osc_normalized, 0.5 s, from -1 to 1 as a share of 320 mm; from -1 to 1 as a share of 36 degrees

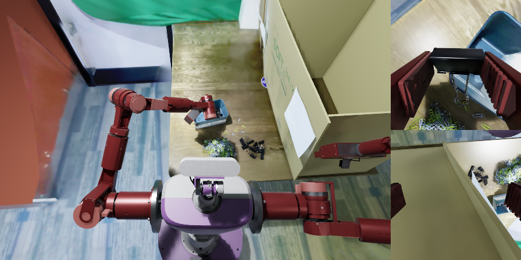R 186 -472 443, 31 5 -95, -2 100 5, 92. L 559 47 148, 32 20 -93, 76 -64 13, 40. Camera -181 38 1262, 50 0 -87, 0 -100 0

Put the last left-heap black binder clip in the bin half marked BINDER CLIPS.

[0.000, 0.000, 0.000, 0.000, 0.000, 0.000, -1.00, 0.096, -0.169, 0.121, 0.126, -0.129, -0.492, 0.62]
